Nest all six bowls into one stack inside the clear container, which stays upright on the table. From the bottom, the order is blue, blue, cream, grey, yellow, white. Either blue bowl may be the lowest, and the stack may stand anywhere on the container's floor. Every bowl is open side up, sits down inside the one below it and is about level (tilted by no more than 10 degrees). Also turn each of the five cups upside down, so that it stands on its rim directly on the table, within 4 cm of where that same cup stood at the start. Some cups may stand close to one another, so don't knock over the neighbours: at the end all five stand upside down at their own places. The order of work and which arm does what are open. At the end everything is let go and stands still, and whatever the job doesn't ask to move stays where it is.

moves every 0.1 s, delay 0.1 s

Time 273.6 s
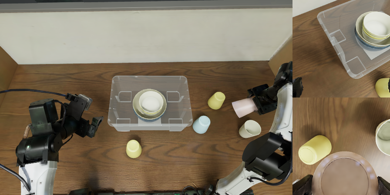C561 R614674339505597524532521408061 L447654318536564568588500453093

R513516540500491483500
R512519542501490481500
R510519533500491484500
R508525530499491483500
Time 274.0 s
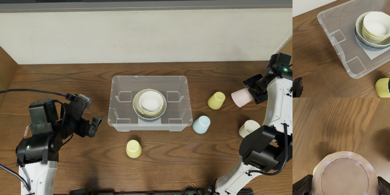C561 R616675353519593532543522413061 L447654318536564568588500453093

R509532532499491481500
R505534520495493486500
R502540517494492485500
R505542522498492482500
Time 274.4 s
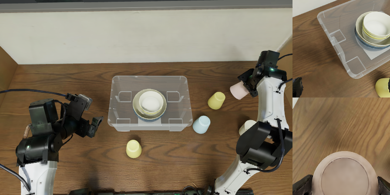C561 R618677364531585542554521418061 L447654318536564568588500453093

R503546526499490478500
R500547525497490478500
R500547524497490477500
R501549523497491477500
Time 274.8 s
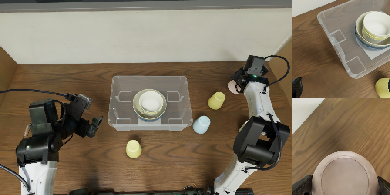C561 R619683376543571555565518426061 L447654318536564568588500453093

R500547511493494484500
R499549505491496487500
R501544505493497489500
R500543506494497490500
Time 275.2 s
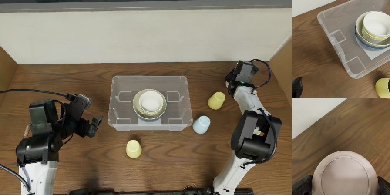C561 R619689383551560562572510431061 L447654318536564568588500453093

R498542501493498493500
R497542497492499495500
R497539496493499497500
R498537497493499497500
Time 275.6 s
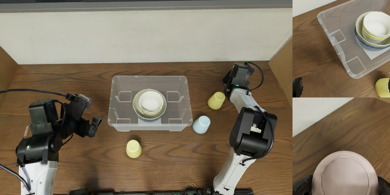C561 R619694385553557563574506433061 L447654318536564568588500453093

R497538496493500498500
R497537496493500498500
R497536495493500498500
R497536495494500498500
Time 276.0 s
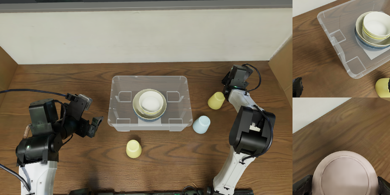C561 R619697386553556563574505433061 L447654318536564568588500453093

R497535495494500499500
R497533494493500499500
R497531494493500499500
R497529495494500499500
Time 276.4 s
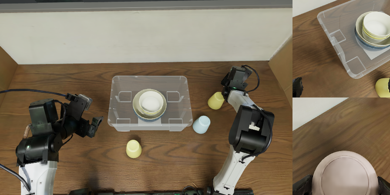C561 R620699386553556563574505433061 L447654318536564568588500453093

R497529495494500499500
R497528495494500499500
R497528494494500499500
R497525495494500499500
R498514497497500499500
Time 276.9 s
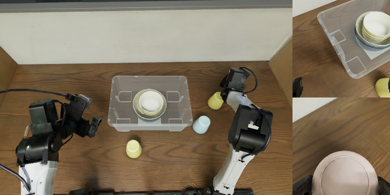C561 R619704385553558561575502433061 L447654318536564568588500453093

R500502500
R500499500
hold
hold
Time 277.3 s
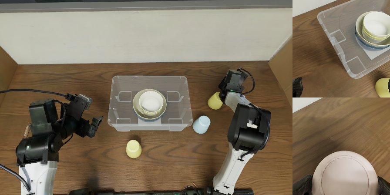C561 R619706384554559560575500433061 L447654318536564568588500453093

hold
R500499500500500500532
R500499500500500500532
R500499500500500500516
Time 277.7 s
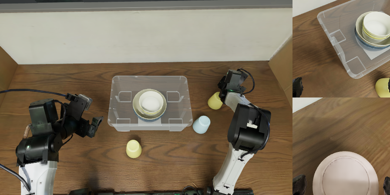C561 R619706384554559560574500433084 L447654318536564568588500453093

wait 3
R501474504505500499500
R502449507510500497500
R500434503507500498500
R499420498503500499500
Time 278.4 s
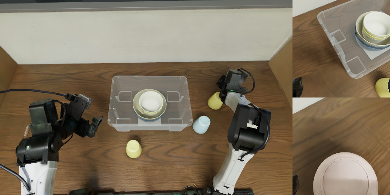C561 R619705384554559560574500433092 L447654318536564568588500453093

R501427502506500499500
R507431493507499498500
R512444476503498500500
R513459465501498501500
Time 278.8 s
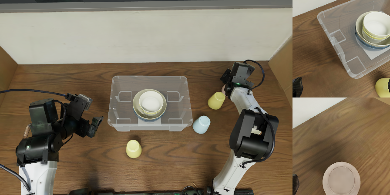C561 R618690381553561559575498434092 L447654318536564568588500453093

R514471458501499502500
R512486454499500502500
R507494466
R505494467499499503500
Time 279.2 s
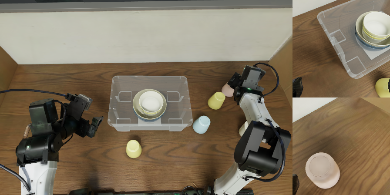C561 R622684369553563557575498434092 L447654318536564568588500453093

R504493463500499503500
R505491456500499503500
R505488467
R503489468501499502500
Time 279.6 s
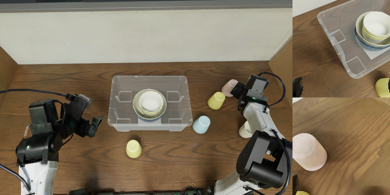C561 R623686356552566555574497433092 L447654318536564568588500453093

R500493463
R500495456500499503500
R501491466
R499492468501499502500
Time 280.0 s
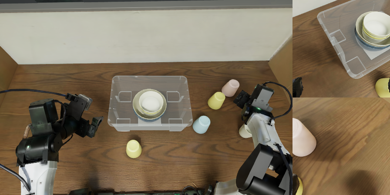C561 R624687344551568553574497433092 L447654318536564568588500453093

R496496464500498503500
R495498457499498503500
R497495468
R495498470501498503500
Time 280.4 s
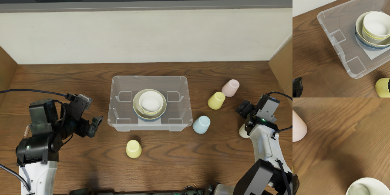C561 R623687332549571551574497433092 L447654318536564568588500453093

R493503470500497504500
R493505469499497504500
R494501475500497503500
R495499484501497502500
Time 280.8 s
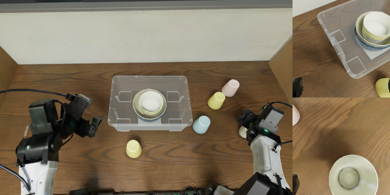C561 R622689322547573549575497433092 L447654318536564568588500453093

R497502489502497502500
R498505492501498502500
R499506493
R501503495
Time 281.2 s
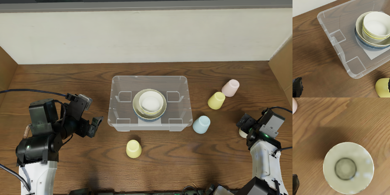C561 R621692318545575549576497435092 L447654318536564568588500453093

R501503495
R501502495502499501500
R501502495
R502501496502499501500
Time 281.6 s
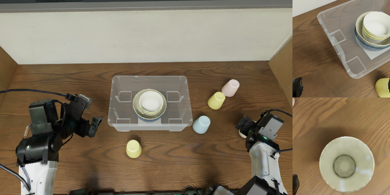C561 R621695317544575549576497435092 L447654318536564568588500453093

R501500497
R501497499503499501500
R501497499503499501500
R501497499
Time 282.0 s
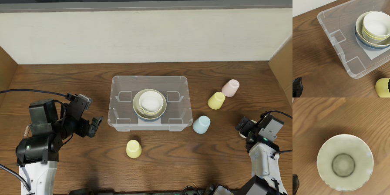C561 R621696316544576549576497436092 L447654318536564568588500453093

R500497499
R500496500
R500496500
R500496500
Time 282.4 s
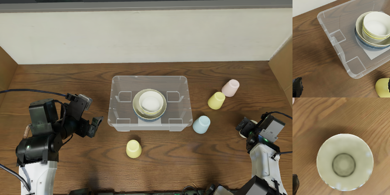C561 R621696316543575550577499436092 L447654318536564568588500453093

hold
hold
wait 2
R505508505
R509515510
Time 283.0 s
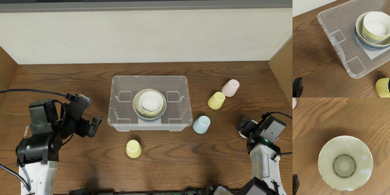C561 R621695317543574552577500436092 L447654318536564568588500453093

R511525511
R509532509497500502500
R506530506497500502500
R504528504497500502500
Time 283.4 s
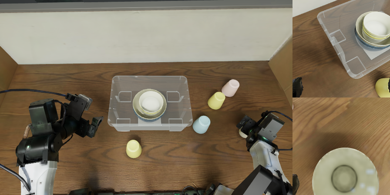C561 R625700321544572553577500436092 L447654318536564568588500453093

R502523502497500502500
R501519500497500502500
R500514499497500502500
R500511499
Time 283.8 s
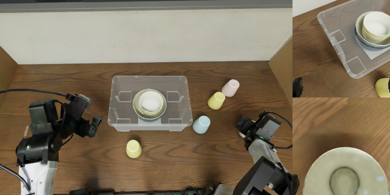C561 R626704322544573552577500436092 L447654318536564568588500453093

R500509499
R500509499
R500509500498501501495
R500509499498501501495
R500507499499501501492
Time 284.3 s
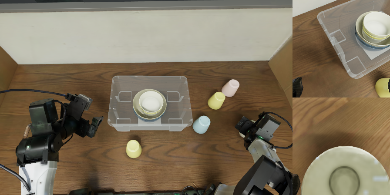C561 R626706322543574552577500436089 L447654318536564568588500453093

R500503500499500501492
R500502500500500501492
R500500500500500500492
R501499500500500500492
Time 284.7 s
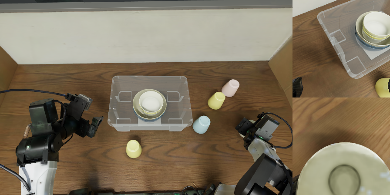C561 R625707322543575551577500436078 L447654318536564568588500453093

R501499500500500500492
R501499500500500500495
R501499500500500500495
R505477505503500497506
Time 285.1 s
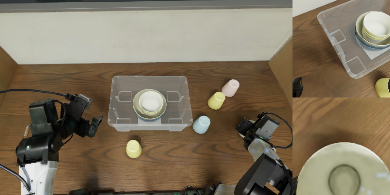C561 R625707322543575551577500436077 L447654318536564568588500453093

R509456510507500494500
R507457508506500495500
R506462507505500496500
R502475502501500499500
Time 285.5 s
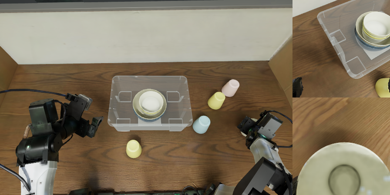C561 R626702322543574551577499436077 L447654318536564568588500453093

R500483500500500500500
R502481502
R504479505504500497500
R505479506504500496500
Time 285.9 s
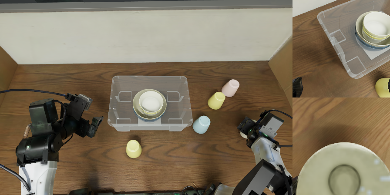C561 R624702320540578548577499436077 L447654318536564568588500453093

R505479506504500496500
R505479507504500496500
R505479507505500496500
R504482506504500497500
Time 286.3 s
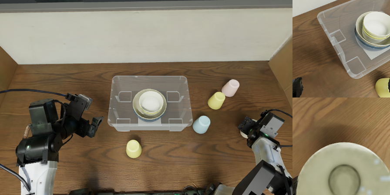C561 R625700321541577549577499436077 L447654318536564568588500453093

R502490503
R501497502
hold
hold
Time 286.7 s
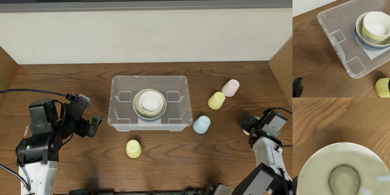C561 R626697322543575551577499436077 L447654318536564568588500453093

hold
R500503500493495500500
R499505499487491500500
R500506502483486498500
R499510504481483498500
R500513502479482498500
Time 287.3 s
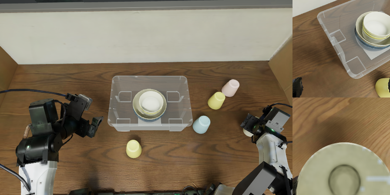C561 R625696321538581545582493443077 L447654318536564568588500453093

R501512501478482497500
R501512502478482497500
R500512502478481496500
R501513502478481497500
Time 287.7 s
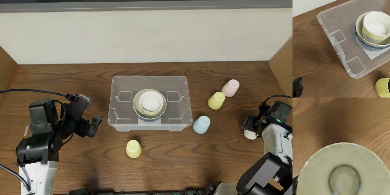C561 R625698321532589533590483460077 L447654318536564568588500453093

R501513500478481497500
R501513501478481497500
R500513500477481497500
R501514500477481497500
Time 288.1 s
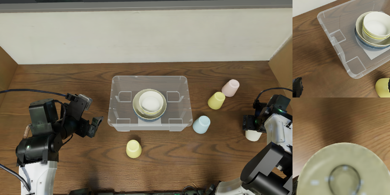C561 R625699321528594518595475480077 L447654318536564568588500453093

R502514499477481497500
R502514499477481497500
R501513499477481497500
R501513499477481498500
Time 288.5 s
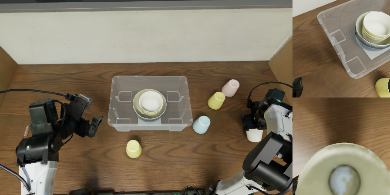C561 R626701321528596503596472503077 L447654318536564568588500453093

R502513498476482498500
R502514498476482497500
R502514497476481497500
R502513497476481498500
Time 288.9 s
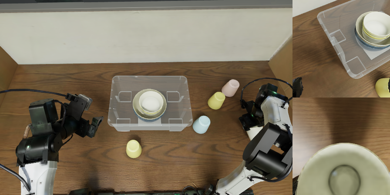C561 R626702321530595488593474525077 L447654318536564568588500453093

R503512497476481498500
R503513498476481498500
R502513498475481498500
R502513497475481498500
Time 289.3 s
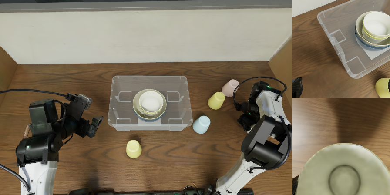C561 R626704321534590473587480545077 L447654318536564568588500453093

R502513497475481498500
R503515497475481498500
R503517498475481498500
R502519497481486498500
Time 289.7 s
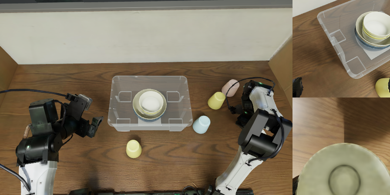C561 R626706321541583461578490562077 L447654318536564568588500453093

R501519497486490499500
R501517497491494499500
R500519497492495499500
R499519497492495500500
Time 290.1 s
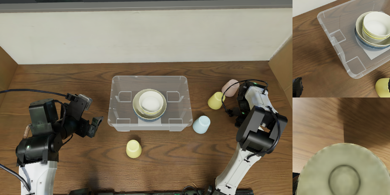C561 R627709321545578457573495568077 L447654318536564568588500453093

R498521495492496500500
R497522495492496501500
R496520494492496501500
R495519492492497501500
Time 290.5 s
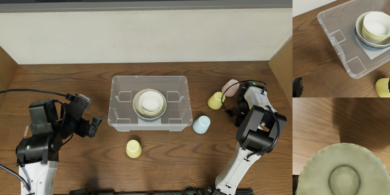C561 R628711322546578458572495569077 L447654318536564568588500453093

R495517492492497501500
R495516492492497501500
R495516492492497501500
R495517492492497501500
R496514493493497501500
